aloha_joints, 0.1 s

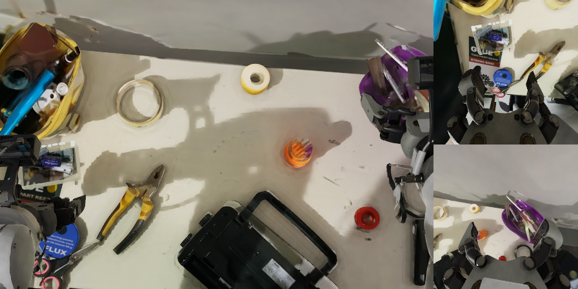R joints -89 -79 94 -126 -76 -3 63, 457 -249 210, 81 11 -58, 13 -99 -1, 121. L joints 105 -84 -91 -130 83 8 -85, 289 263 91, 35 1 -94, 9 -100 2, 88. Camera 224 3 925, 20 1 -98, 5 -100 0
[1.834, -1.464, -1.582, -2.269, 1.450, 0.144, -1.478, 0.73, -1.557, -1.377, 1.635, -2.206, -1.329, -0.046, 1.104, 1.00]

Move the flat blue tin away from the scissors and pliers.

[1.856, -1.470, -1.585, -2.235, 1.450, 0.160, -1.502, 0.72, -1.557, -1.377, 1.635, -2.206, -1.329, -0.046, 1.104, 1.00]
